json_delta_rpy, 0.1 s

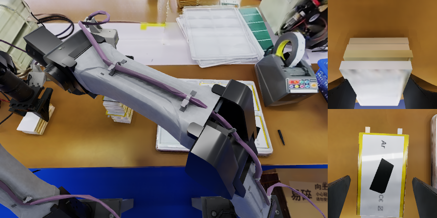R 347 137 152, 69 -9 -72, -12 -99 1, 87. L 309 445 17, -2 -3 -100, -13 -99 3, 56. Camera 54 -1 551, 46 -1 -89, -2 -100 0

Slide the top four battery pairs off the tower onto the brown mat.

{"left": {"grip": 0.52}}
